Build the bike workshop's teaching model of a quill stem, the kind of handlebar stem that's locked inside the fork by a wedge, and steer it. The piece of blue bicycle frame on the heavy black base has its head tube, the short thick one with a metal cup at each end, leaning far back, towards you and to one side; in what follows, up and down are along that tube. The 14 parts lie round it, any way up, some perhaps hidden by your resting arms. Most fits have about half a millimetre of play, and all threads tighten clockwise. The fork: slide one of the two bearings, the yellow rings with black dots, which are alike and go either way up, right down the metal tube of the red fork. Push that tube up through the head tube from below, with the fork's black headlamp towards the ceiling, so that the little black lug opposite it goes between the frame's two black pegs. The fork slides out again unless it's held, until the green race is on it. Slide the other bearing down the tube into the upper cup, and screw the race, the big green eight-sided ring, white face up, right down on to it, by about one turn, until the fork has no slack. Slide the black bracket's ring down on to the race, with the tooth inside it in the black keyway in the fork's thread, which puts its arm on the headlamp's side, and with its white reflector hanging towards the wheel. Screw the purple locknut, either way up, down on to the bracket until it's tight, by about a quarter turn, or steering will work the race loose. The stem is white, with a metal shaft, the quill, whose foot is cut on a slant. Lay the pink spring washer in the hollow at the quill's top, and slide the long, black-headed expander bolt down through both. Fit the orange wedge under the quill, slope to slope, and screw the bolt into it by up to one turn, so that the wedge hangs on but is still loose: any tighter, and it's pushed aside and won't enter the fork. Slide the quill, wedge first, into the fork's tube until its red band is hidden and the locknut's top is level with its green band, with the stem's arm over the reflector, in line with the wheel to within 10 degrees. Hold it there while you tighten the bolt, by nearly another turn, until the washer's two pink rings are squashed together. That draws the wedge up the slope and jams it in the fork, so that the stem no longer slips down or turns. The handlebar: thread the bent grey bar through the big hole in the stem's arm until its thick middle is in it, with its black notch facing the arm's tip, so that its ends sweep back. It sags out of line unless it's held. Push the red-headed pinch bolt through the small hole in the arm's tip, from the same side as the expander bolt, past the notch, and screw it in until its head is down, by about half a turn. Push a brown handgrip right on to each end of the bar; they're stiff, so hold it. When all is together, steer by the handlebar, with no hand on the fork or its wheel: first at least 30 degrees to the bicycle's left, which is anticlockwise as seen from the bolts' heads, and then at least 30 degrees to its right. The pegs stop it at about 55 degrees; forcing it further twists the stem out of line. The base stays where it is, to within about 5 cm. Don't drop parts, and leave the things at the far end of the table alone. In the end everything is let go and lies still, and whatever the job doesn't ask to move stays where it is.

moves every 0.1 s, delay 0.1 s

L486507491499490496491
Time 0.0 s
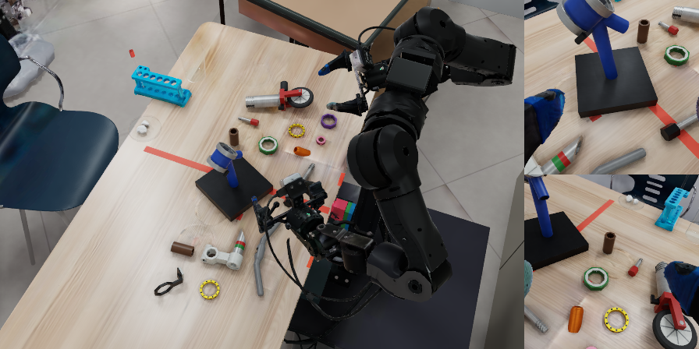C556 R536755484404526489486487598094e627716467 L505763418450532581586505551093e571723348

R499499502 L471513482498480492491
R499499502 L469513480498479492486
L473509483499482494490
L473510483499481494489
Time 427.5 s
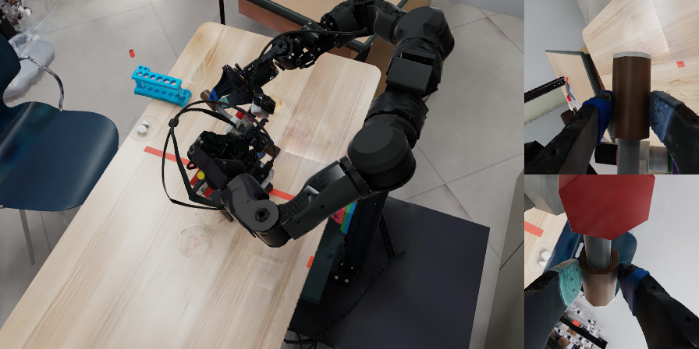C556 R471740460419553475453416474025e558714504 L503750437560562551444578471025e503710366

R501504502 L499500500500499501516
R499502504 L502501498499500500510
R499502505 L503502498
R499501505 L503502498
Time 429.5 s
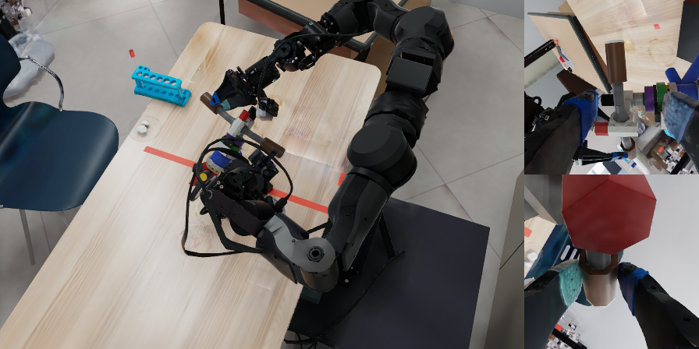C556 R472739456418549471464416460025e558712505 L500738413534565568434568468046e522697340

R506497488510488508490e504505499
R506497489508490507490
R505499493505493504490
R504499494505494504490
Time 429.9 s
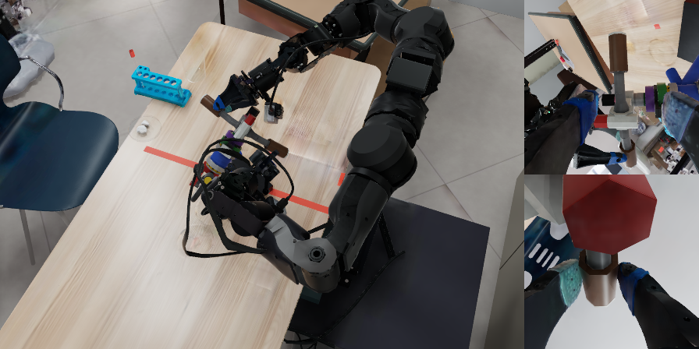C556 R474738453417544466479418447025e559713505 L500738413534565568434568469046e522696340

R505500493506493504490e504505499
R506500492506492504490e504507498
R504500495503495503490
R504500495503496502490
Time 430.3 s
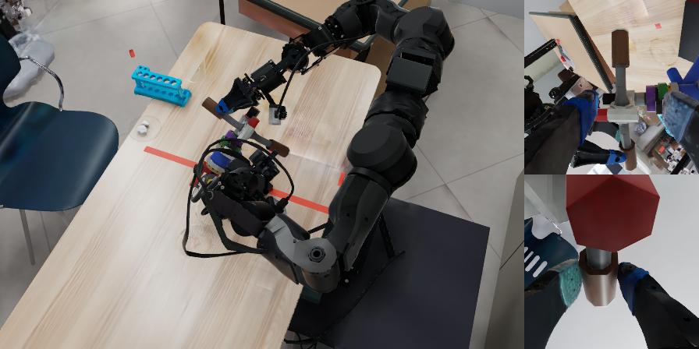C556 R475737451417541462488421440025e560714505 L500738413534564568434568469046e522696340

R504500495504495503490
R503501496503497502490
R503502498e502505498
R502502498e502505498
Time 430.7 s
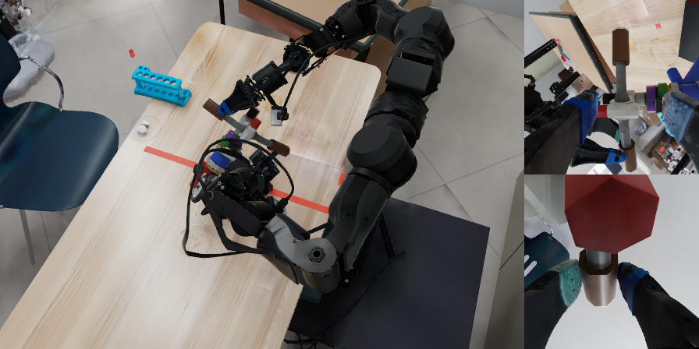C556 R475736450417540460493423437025e560714505 L500738413534564568434568469046e522696340

R502501499
R502501499
R502501499
hold
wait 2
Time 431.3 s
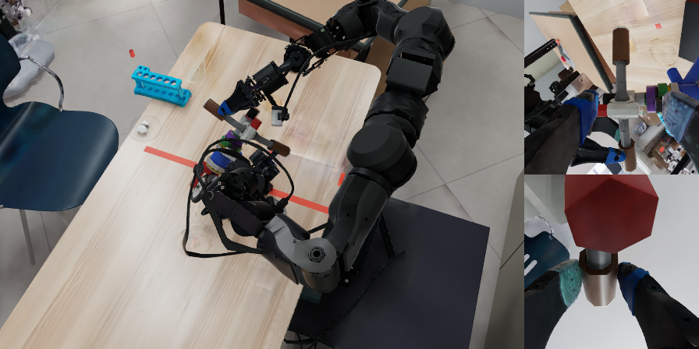C556 R476737449418540460493423437025e560715504 L500738413534564568434568469046e522696340

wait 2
R499501501498501498490
R497501504496504497490
R495502508492509494490
R492503512490512491490
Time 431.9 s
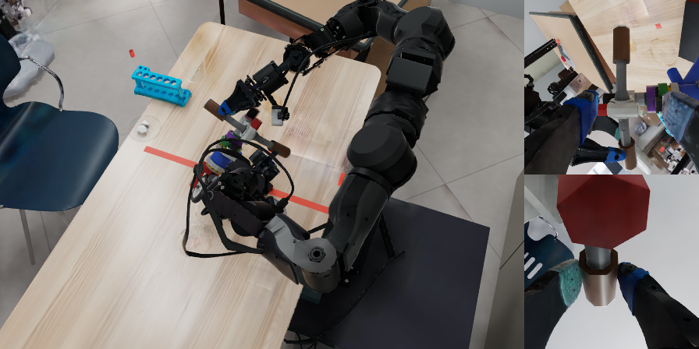C556 R476737450418542461488421440025e561716504 L500738413534564568434568469046e522696340

R491503514489513490490
R492504514489514491490
R493505514489514491490
R494506514489514491490
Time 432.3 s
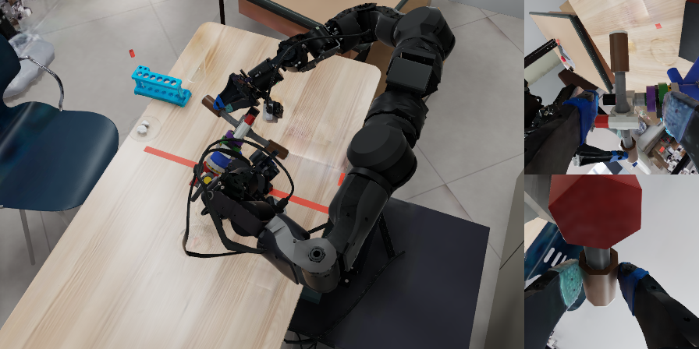C556 R473739455419549470464416459025e560718502 L500738413534564568434568469046e522696340

R495506514489514491490e496498499
R495507514489513491490e496495501
R497508513490512490490
R497508514489513490490
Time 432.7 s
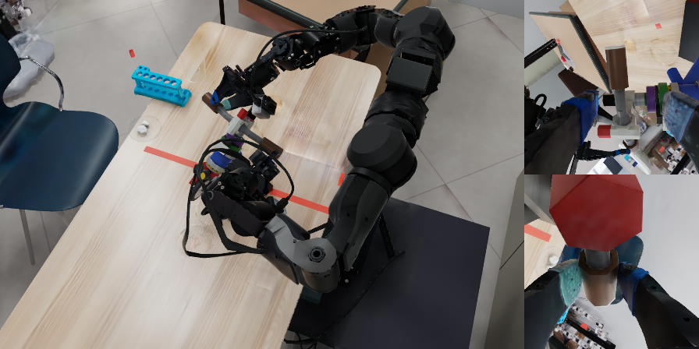C556 R472742460421556476447417481025e559719501 L500738413534564568434568469046e522696340

R498509514489514490490
R499509514489514490490e497497501
R500510513489514491490e497494503
R501511512490513490490
